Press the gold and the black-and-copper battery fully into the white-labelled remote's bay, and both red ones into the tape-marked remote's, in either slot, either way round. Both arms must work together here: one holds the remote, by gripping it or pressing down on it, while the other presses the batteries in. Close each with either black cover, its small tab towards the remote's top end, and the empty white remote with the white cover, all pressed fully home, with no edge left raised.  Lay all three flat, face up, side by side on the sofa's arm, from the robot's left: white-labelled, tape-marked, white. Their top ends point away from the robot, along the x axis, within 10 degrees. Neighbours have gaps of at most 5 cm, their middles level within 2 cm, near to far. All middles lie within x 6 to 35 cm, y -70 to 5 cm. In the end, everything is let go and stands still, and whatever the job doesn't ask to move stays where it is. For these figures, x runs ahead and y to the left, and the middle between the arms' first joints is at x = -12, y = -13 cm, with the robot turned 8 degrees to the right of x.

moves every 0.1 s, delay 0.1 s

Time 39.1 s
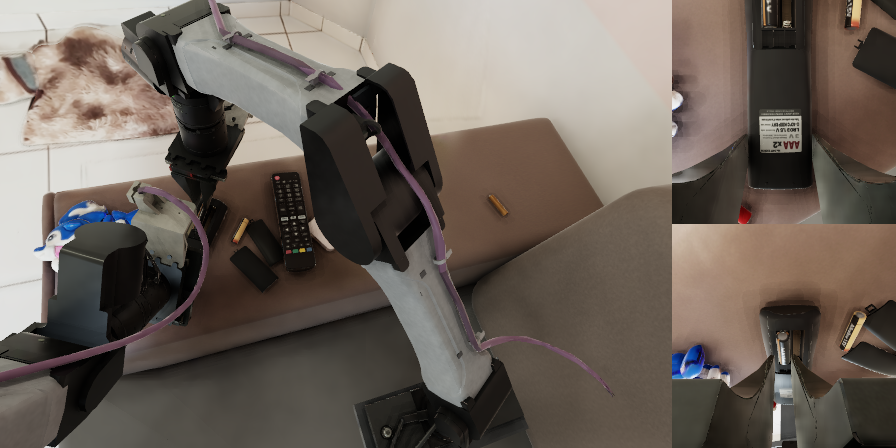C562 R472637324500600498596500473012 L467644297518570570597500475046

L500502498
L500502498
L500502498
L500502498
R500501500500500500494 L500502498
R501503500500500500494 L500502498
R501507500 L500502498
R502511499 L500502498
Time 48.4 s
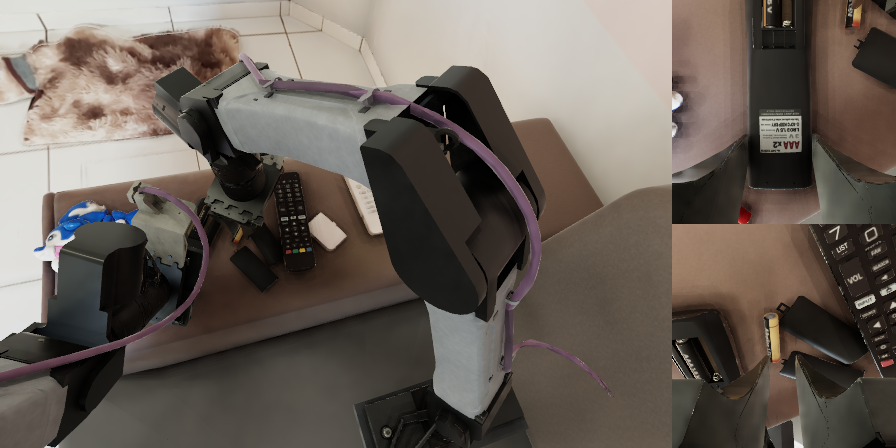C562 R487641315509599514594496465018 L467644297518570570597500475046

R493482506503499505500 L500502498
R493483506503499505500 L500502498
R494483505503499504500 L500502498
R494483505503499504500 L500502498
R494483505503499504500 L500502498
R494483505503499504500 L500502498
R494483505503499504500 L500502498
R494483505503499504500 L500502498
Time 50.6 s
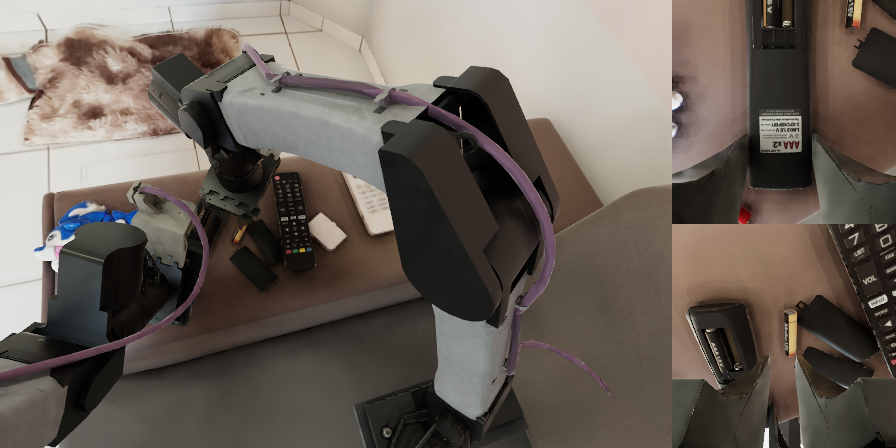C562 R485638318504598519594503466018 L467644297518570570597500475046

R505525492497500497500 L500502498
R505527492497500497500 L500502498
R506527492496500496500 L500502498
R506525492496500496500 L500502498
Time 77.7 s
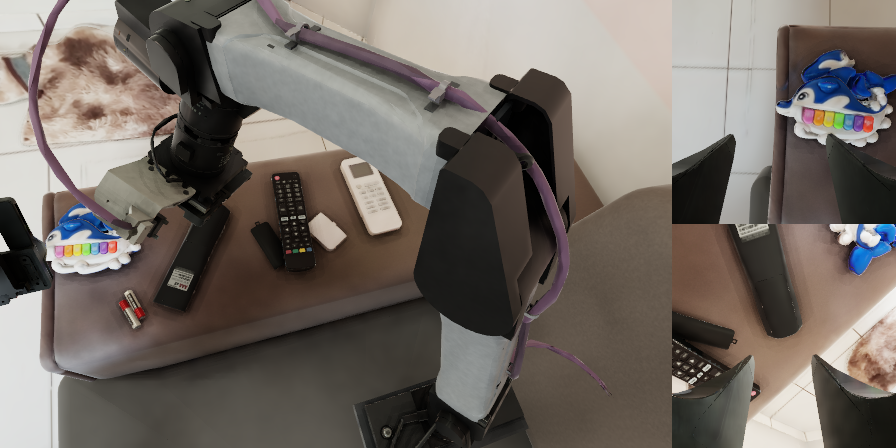C562 R476615314465591479418482555043 L426621297478556580596500526068

R514415473460527542500 L590525503496532499500
R512426473465519536500 L582536493491529499500
R511438473470512529500 L574543487488526500500
R506463478478505518500 L551542484488518501500
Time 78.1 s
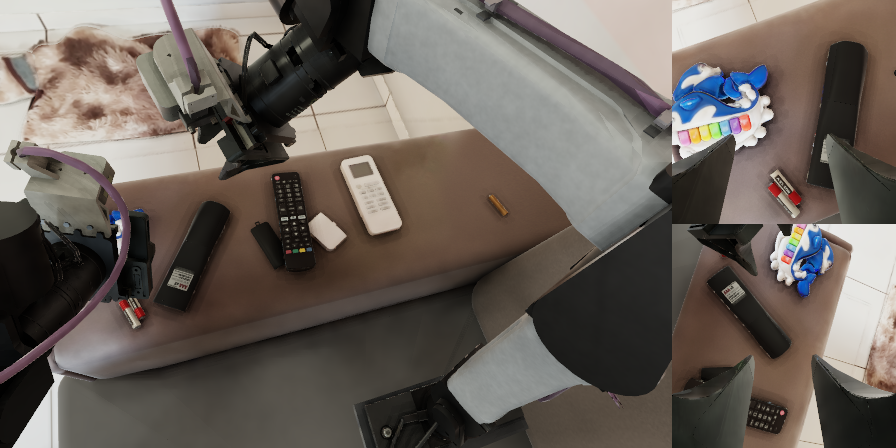C562 R481591311426561472448474581043 L457623300509555583599501489068

R503482484485502511500 L532534484490512501500
R502493490491501506500 L513525486492505501500
R504496494494501503500 L505520488493502501500
R505496495496501502500 L502519489494501501500
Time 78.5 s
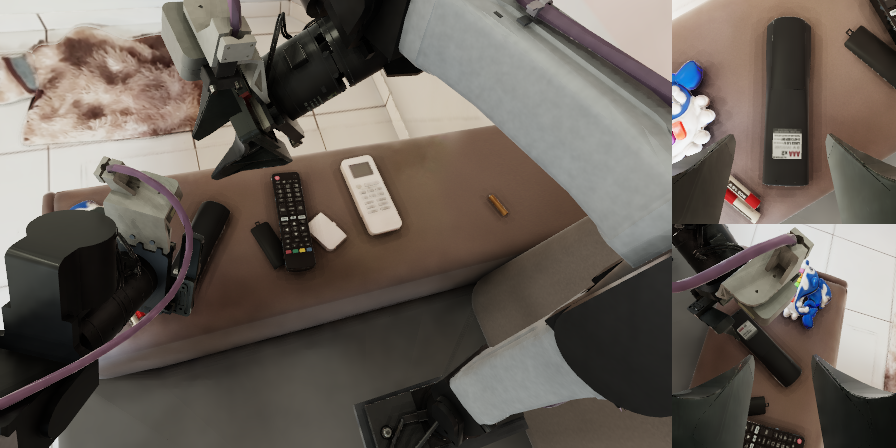C562 R480585308419548466452479585043 L467629299519560578597500476068

R505496497497502502500 L501518489494501501500
R504497496 L501517489495501501500
R502497498 L501517490495501501500
R501499499 L500515491495501501500
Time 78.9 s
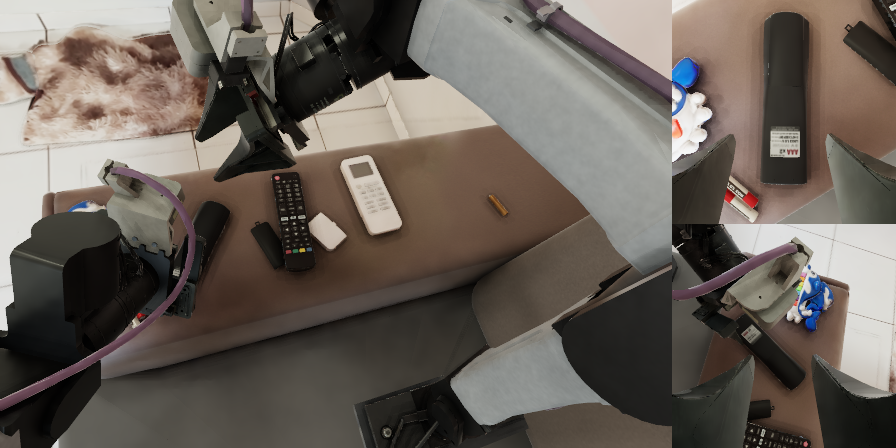C562 R481584306418545466453481586043 L467630298520561577597500475068

L500509495
L500504497
L500503498
L500502498
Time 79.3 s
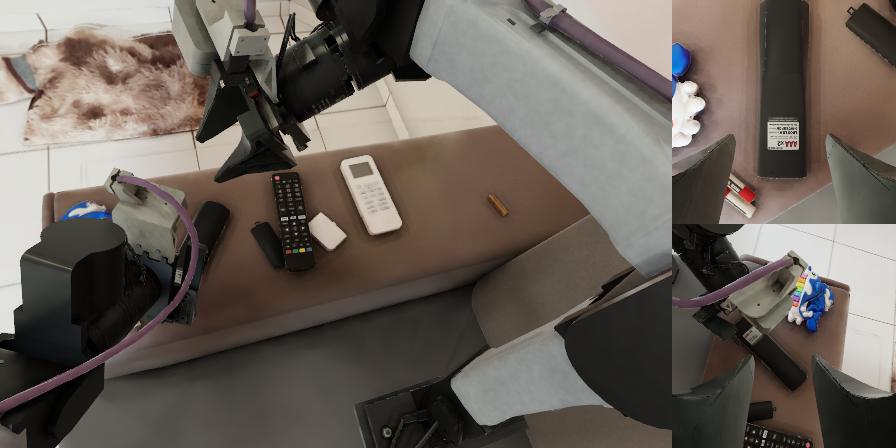C562 R481584306417545466454481587043 L467633296519563575597500475068

hold
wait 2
L499504499
L498507499
L498516499
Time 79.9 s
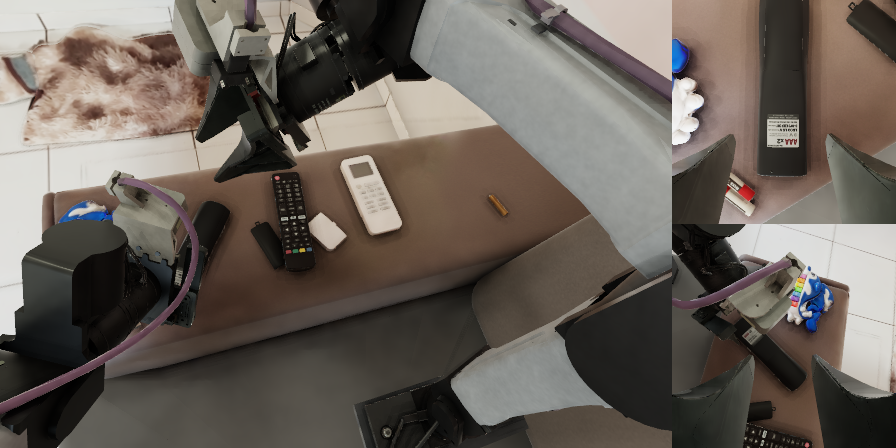C562 R481584306417545466454481587043 L467634296519564574597500475068

L498522500501502499500
L497525498
L498525497
L499515499
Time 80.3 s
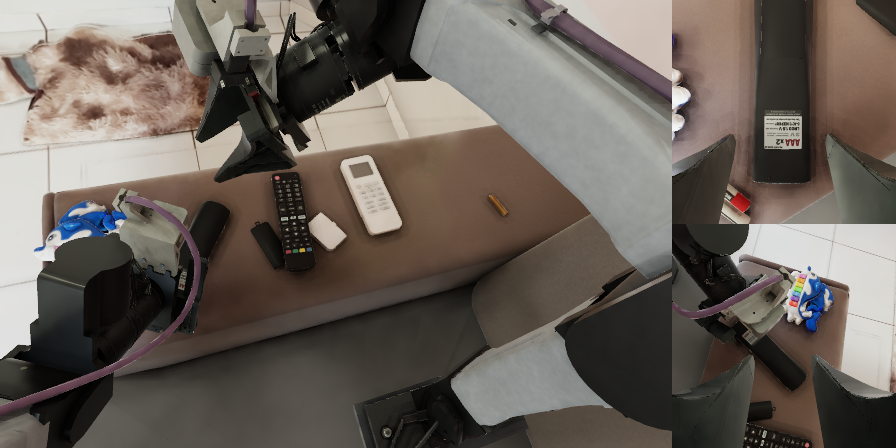C562 R481584306417545466454481587043 L467641295520564575597499475068

L499509500
L499502502
hold
L499502500
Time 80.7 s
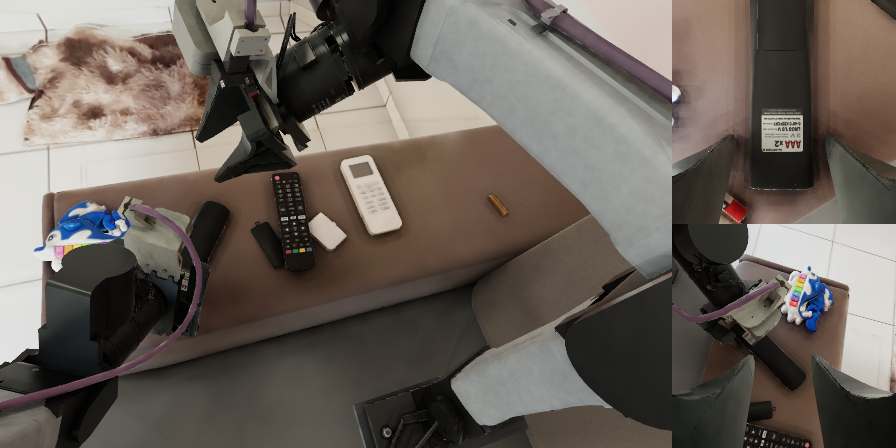C562 R481584306417545466454481587043 L467644295520563575597500474068

L499502499
L499501499
L499501499
hold
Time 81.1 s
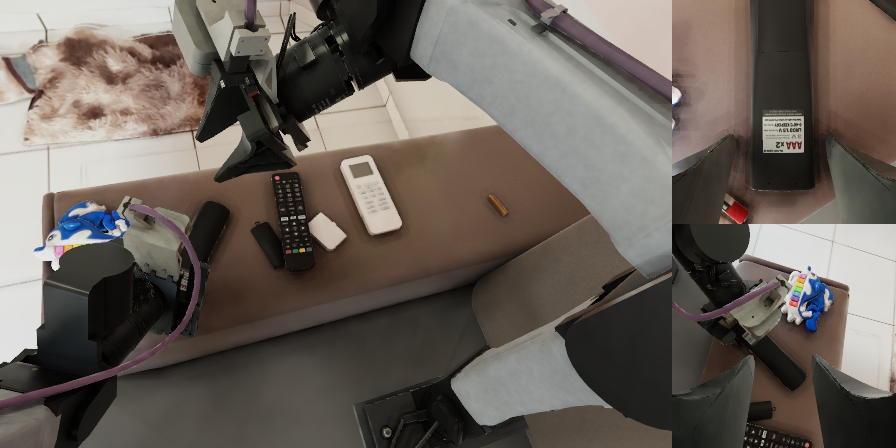C562 R481584306417545466454481587043 L467644295521563575596500473068

hold
hold
R495500493501497499500 L499501499499499500460
R491500486501494499500 L499501499499499500460
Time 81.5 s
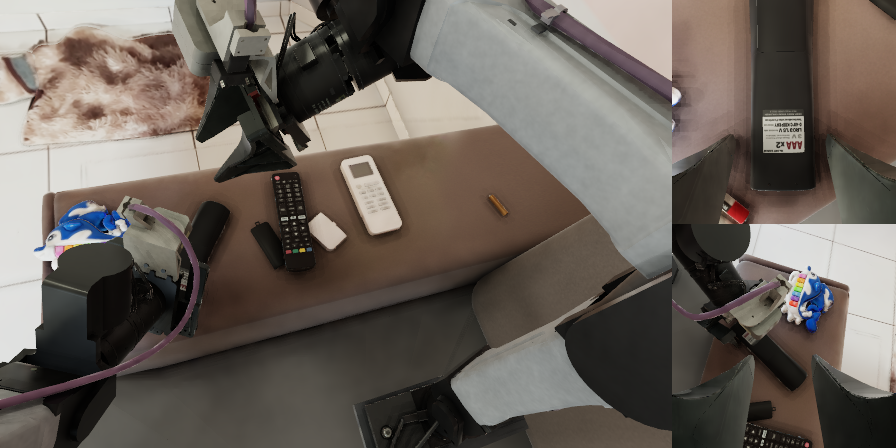C562 R481584306417545466454481587043 L467644295521563575596500473060

R487500478500492500500 L501501499499500500460
R483499472500490500500 L501501499500500500460
R487499478500492500500 L501499499500500500460
R492499486500495500500 L501496499499500500460
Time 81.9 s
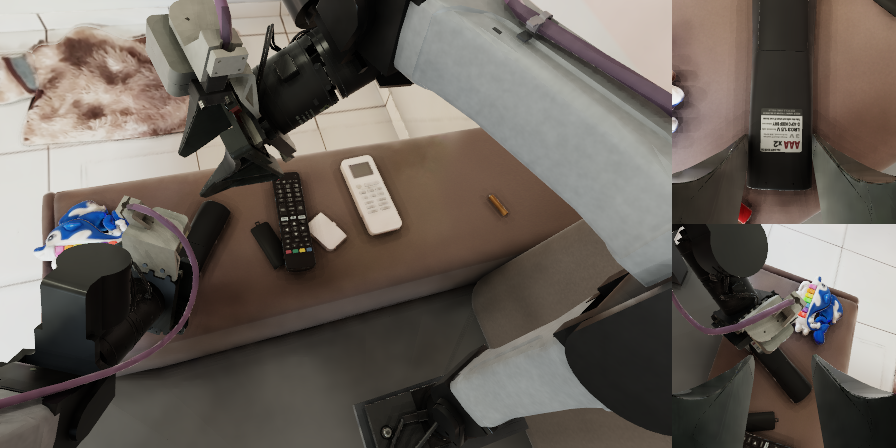C562 R478584301420545460448481583043 L466644295521563575596500473046

R496499494 L501484499499499499490
R497499495 L501471502500499498490
R497499495 L504461504498494488490
R497499496 L508453508498490478490
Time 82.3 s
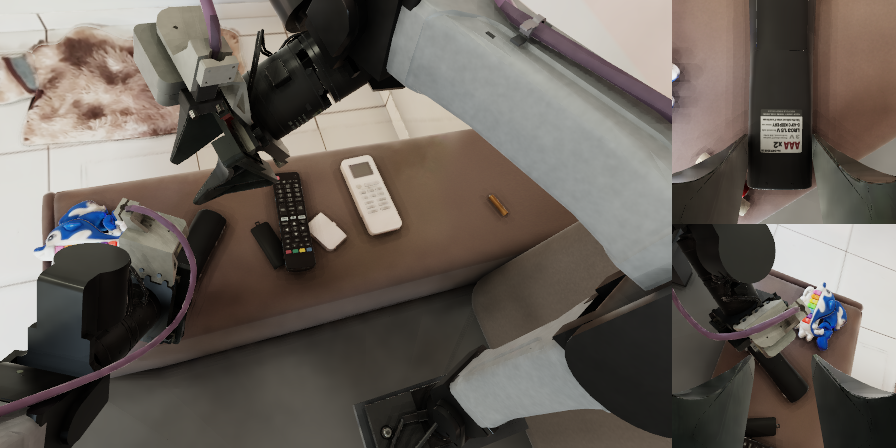C562 R477584299421545459446481582043 L466643291520570569597497474046

R497499496 L512451509494483463490
R498499497 L517450510492479453490
R498499498 L521448508488476447490
L523445505485475445490
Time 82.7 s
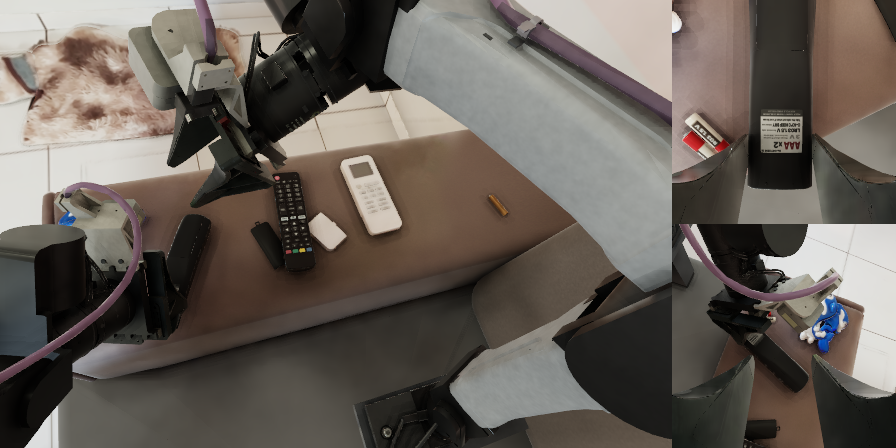C562 R477584299421545458445481582043 L466637287529574561594465498046

L521438506483475444490
L518433508482474444490
L514429510481475444490
L511427509480476444490
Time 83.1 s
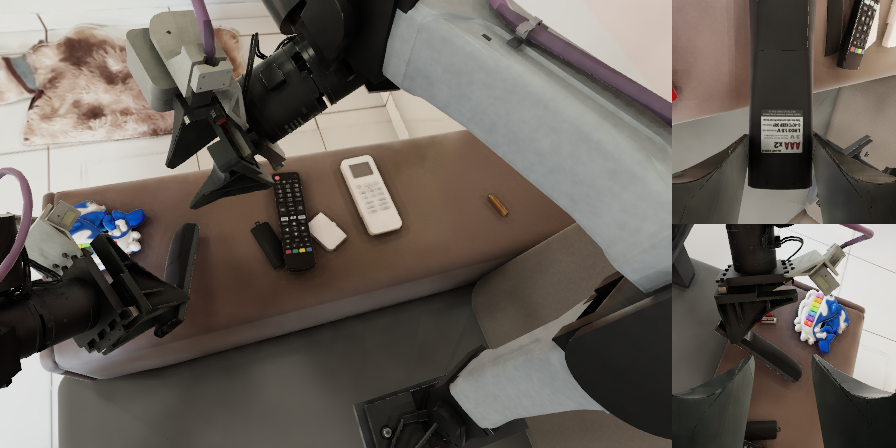C562 R476584298422545458445481581043 L469627284548570553557429541046

L505425510479477445490
L500425510478478445490
L493423512477479444490
L487423512477480444490
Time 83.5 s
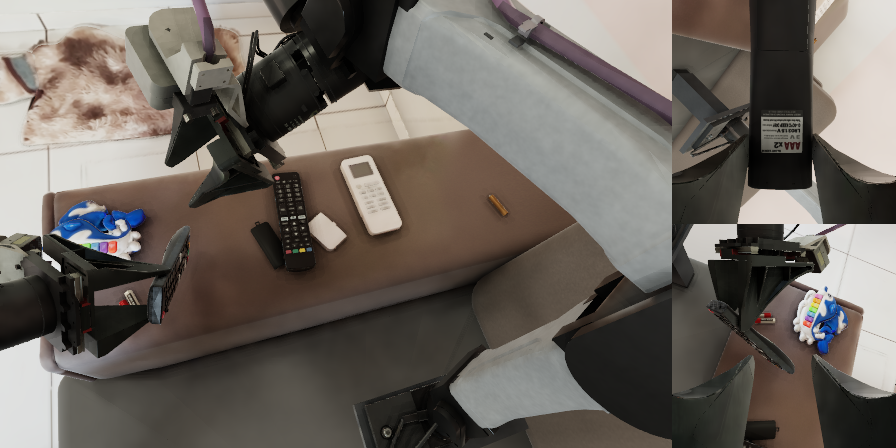C562 R476583298421545458445480581043 L469612284566554552499432573046

L482425512479483446490
L479428511482485449490
L482440509489490460490
L487450507494494470490
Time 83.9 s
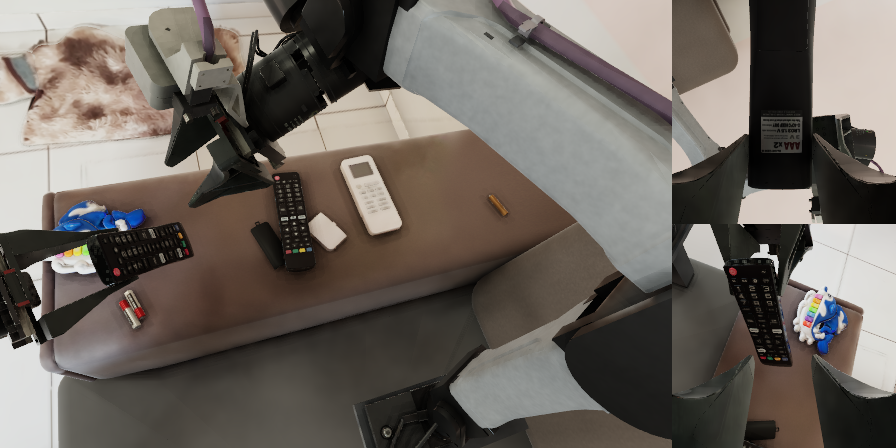C562 R476583298421545458445480581043 L464596286576533556453468582046

L492463505499498482490
L495471504502500490490
L497476504505501495490
L497478504507501498490
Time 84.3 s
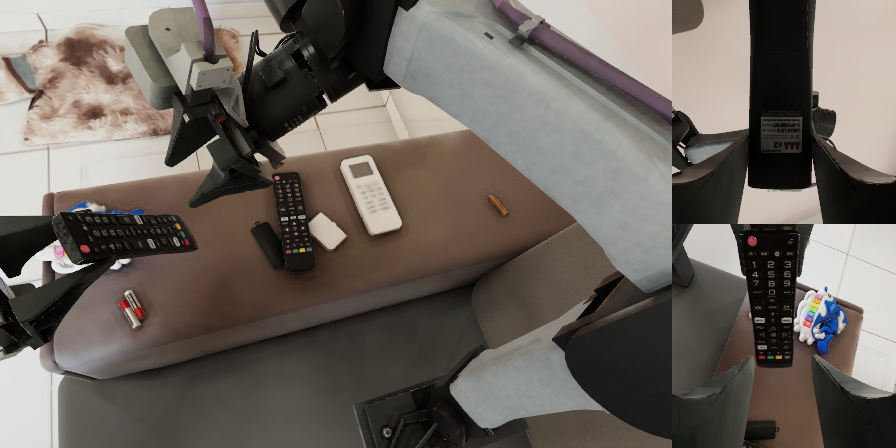C562 R476583298421545458445480581043 L462591287578523558444485582046

L498479503507501498490
L498480503507501499490
L498484502506501499490
L499489501505501500490
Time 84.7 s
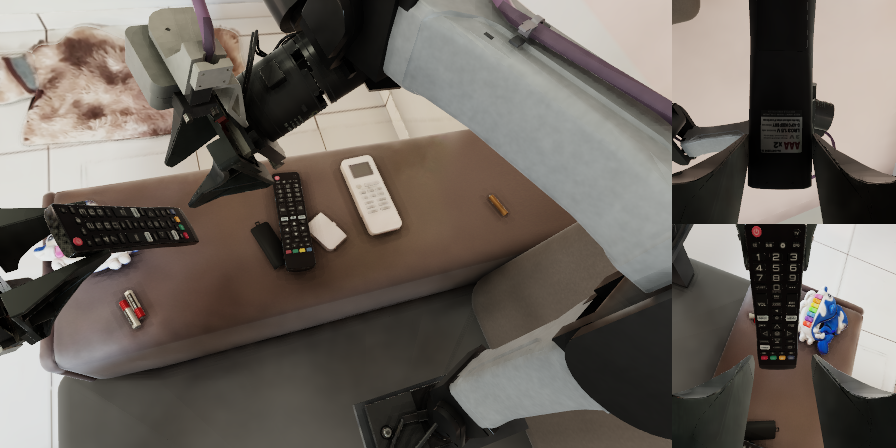C562 R476583298421545458445480581043 L461587288579520558444484582046

L499494500503500501490
L500498500
hold
hold
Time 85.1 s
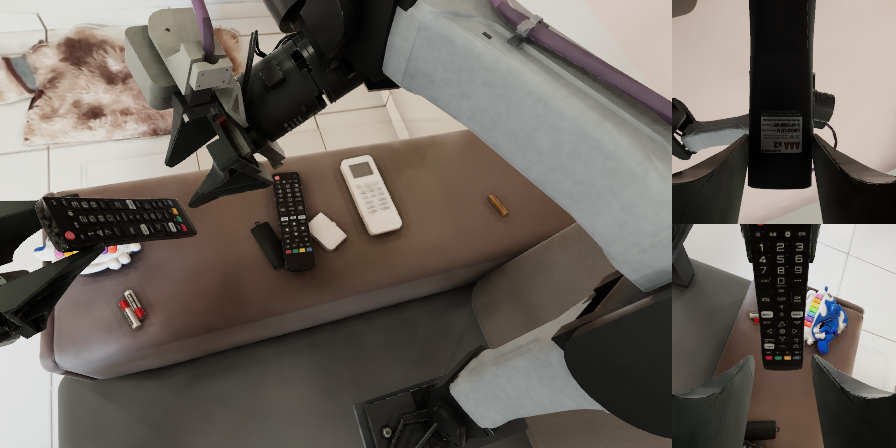C562 R476584298421545458445481581043 L461585288579518558445482581046

hold
hold
hold
R497504499499499501528
